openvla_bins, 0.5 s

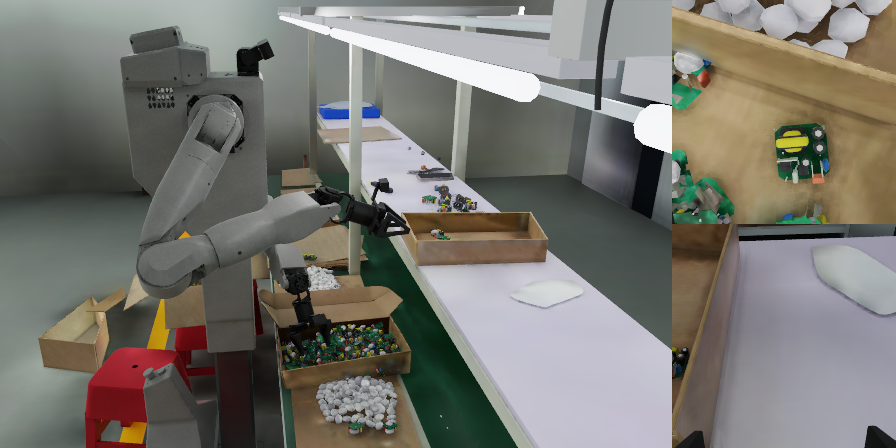R 175 6 1537, 95 29 15, 5 34 -94, 62. L -67 391 1869, 28 96 -6, -86 22 -47, 89. Camera 1115, 0 -94 -34

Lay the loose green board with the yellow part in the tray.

128 128 128 128 128 128 178 128 148 132 148 112 142 232
